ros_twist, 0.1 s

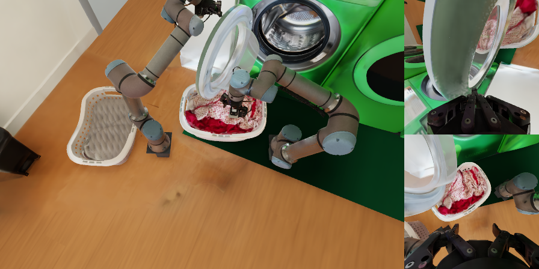R 15 -46 618, 6 2 -100, -59 -81 -5, 88. L 481 31 829, 28 -63 -73, 30 78 -55, 0. Camera -606 59 1699, 41 4 -91, 4 -100 -3

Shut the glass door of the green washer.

right_twist: {linear: {x: 0.002, y: 0.003, z: 0.000}, angular: {x: 0.00, y: 0.00, z: 0.00}}
right_gripper: {position: 0.088}
left_twist: {linear: {x: 0.000, y: 0.000, z: 0.000}, angular: {x: 0.00, y: 0.00, z: 0.00}}
left_gripper: {position: 0.000}
